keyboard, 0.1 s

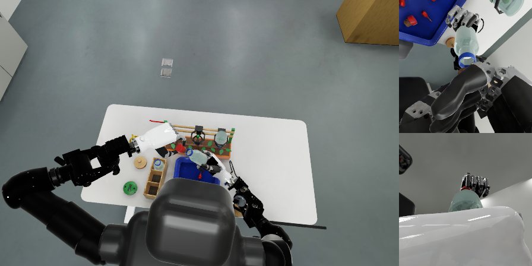R 22 953 348, -53 -85 -1, -32 19 93, 49, tips -37 123 192, -34 193 197, -41 131 146, -61 134 136, -82 139 129. L -57 831 347, 69 66 -28, 67 -45 58, 28, tips 52 111 186, 56 175 196, 56 125 144, 76 130 135, 97 134 126. Camera 1180, 1 90 44, 100 -2 0

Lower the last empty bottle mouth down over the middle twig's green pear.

R> x49 L> a10 f17 w2 i1 e1 j3 x28
